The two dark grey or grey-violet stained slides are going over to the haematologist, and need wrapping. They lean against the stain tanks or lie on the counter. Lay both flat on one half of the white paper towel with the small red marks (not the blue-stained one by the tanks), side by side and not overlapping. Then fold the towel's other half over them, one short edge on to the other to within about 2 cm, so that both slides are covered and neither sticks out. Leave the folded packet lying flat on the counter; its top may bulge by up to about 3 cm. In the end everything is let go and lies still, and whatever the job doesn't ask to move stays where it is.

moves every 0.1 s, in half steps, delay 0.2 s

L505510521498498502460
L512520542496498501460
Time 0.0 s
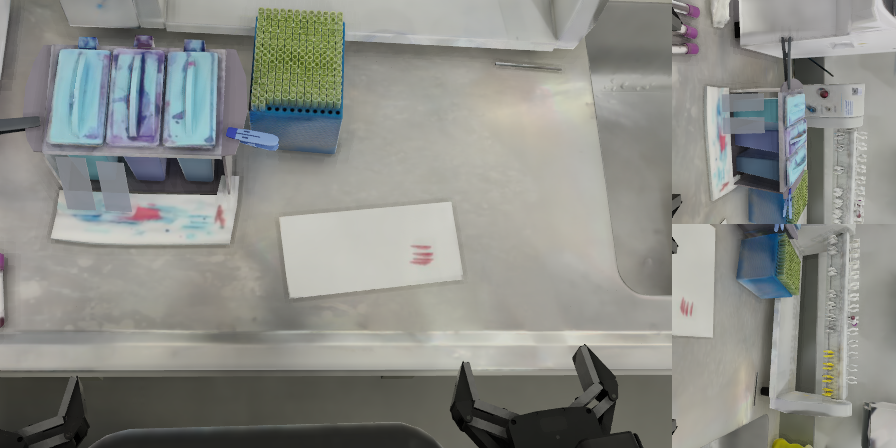C569 R558685293485526595599500516107e571645158 L443689287512527595599496488107e433645155

L520520561496498501460e455568550
L521522568494496501460e443574563
L526522570496500501467
L518508547500500500479
L513510548498498502492e472546553
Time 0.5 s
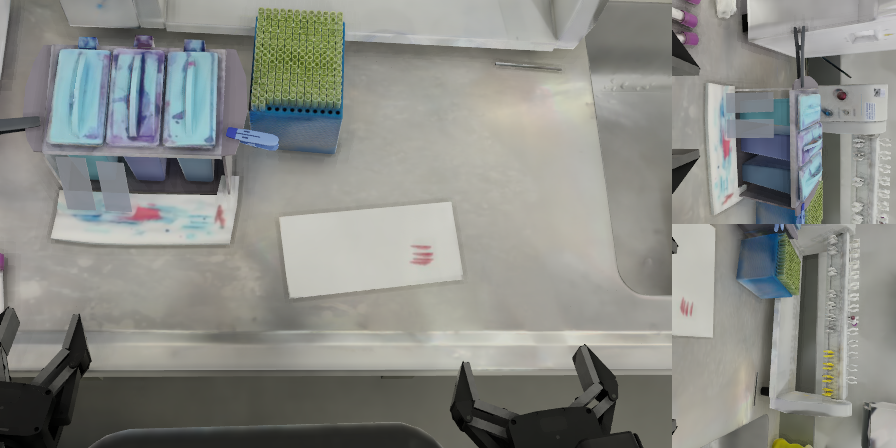C569 R558685293485526595599500516107e571645158 L447696300509534594600497491043e427658165

L516524557493498503500e470554568
L524522572495500503500
L517510551
L515510553498498500500
L514522555494496501500e492540570
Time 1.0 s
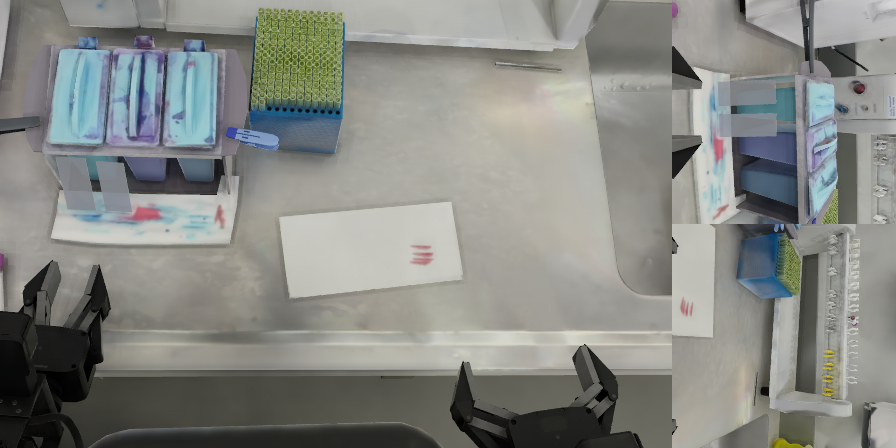C569 R558685293485526595599500516107e571645158 L450701311507538592600499493036e424670178

L518518559496496499500e487538575
L515512551498500502500
L510506532
L507504525500498502500
L507508523e491510533
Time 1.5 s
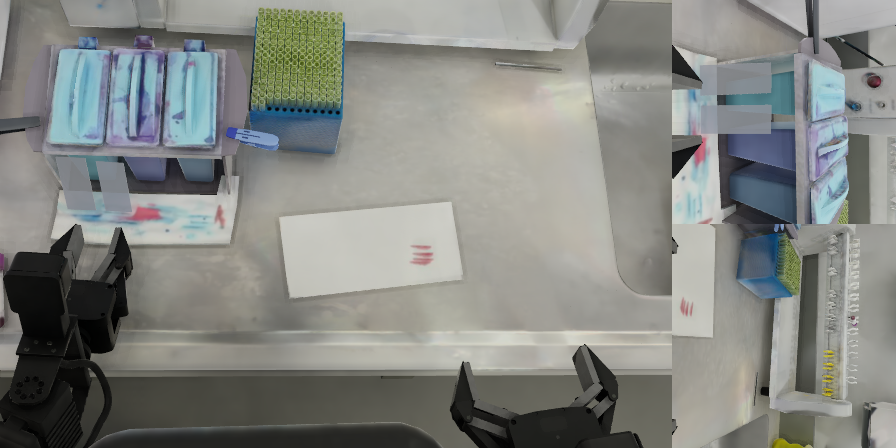C569 R558685293485526595599500516107e571645158 L453706322504542591600499496036e423678192

L509508523498500500500e485508534
L505506519
L504504517498500502500
L504506515
L506502517
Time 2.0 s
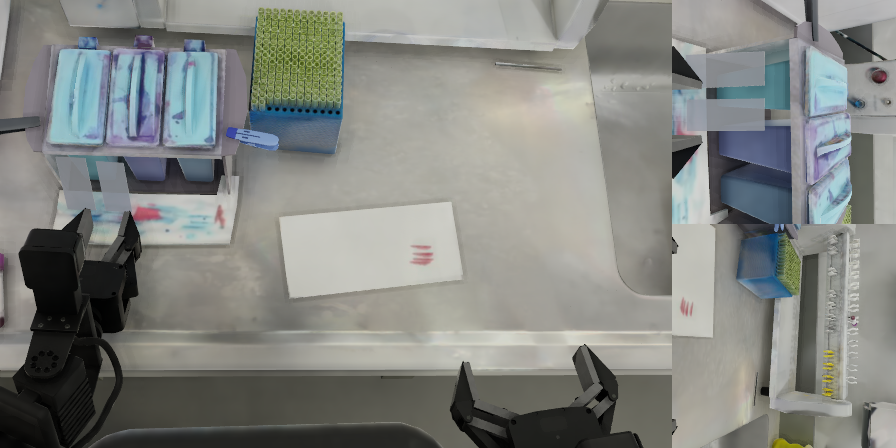C569 R558685293485526595599500516107e571645158 L455708327503544590600500496036e423680198

L506506515498498500500e488504525
L505504511e483500520
L501500506
hold
hold
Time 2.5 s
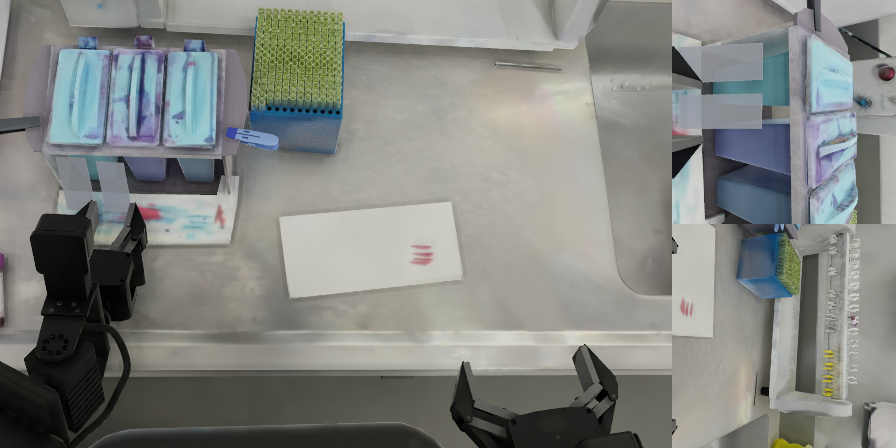C569 R558685293485526595599500516107e571645158 L456709330502545589600500497036e422682203

hold
L502504516502498500500
L502510531504498501500
L502508531
L501506520
L501502510500500498486e490500513
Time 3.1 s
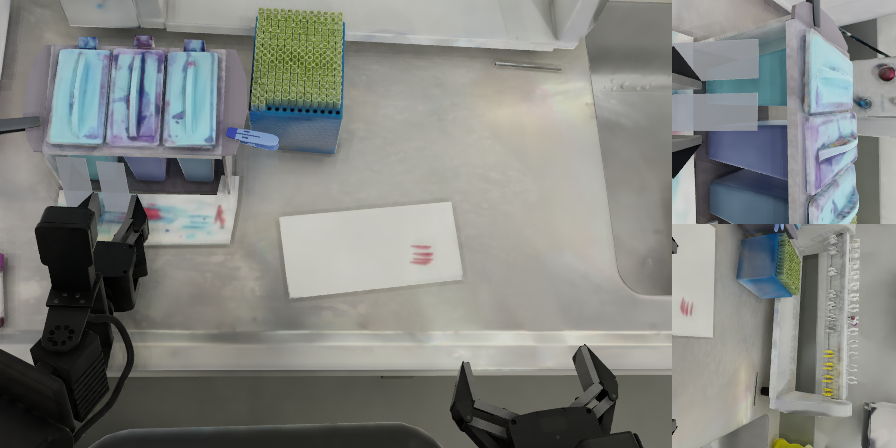C569 R558685293485526595599500516107e571645158 L456711334501544590600500498036e422682205

L501500504500500500486e489498508
L500500502502500502490
L500498502502500500494
L498500502500500500494
L498500500500500500494
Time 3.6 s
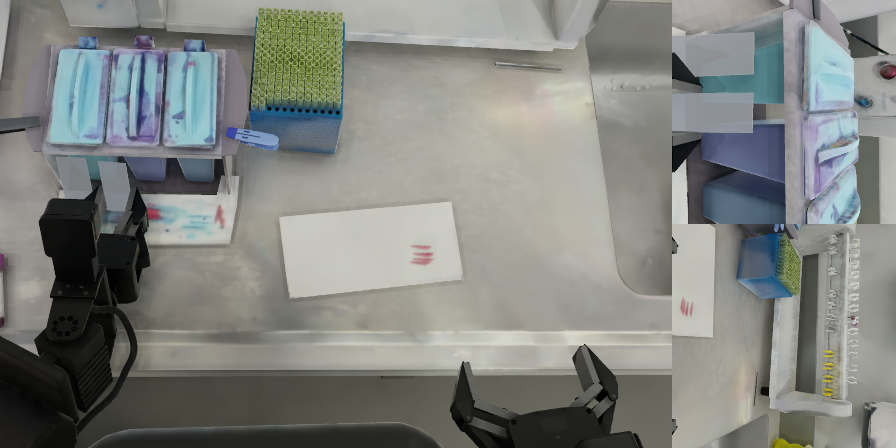C569 R558685293485526595599500516107e571645158 L456711335501544590600500498029e421682207

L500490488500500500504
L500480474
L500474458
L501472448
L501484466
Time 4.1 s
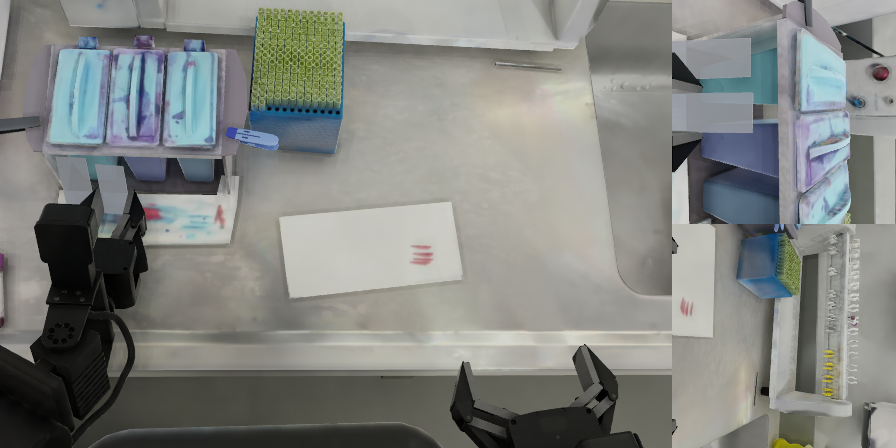C569 R558685293485526595599500516107e571645158 L456708332502543590600500498029e420682205

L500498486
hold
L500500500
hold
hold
